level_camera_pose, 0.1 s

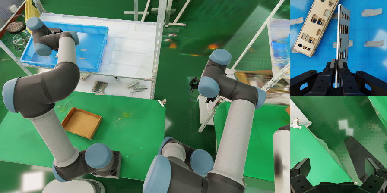R 311 754 458, 1 100 -2, 71 -3 -71, 85. L -537 832 839, 6 96 27, 98 -1 -20, 4. Camera 1311, 2 86 51, 100 -3 0
R578688365501600498571497429085 L366708460506596527598499480004

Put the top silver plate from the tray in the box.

R578689365 L366701460506596527598499480000
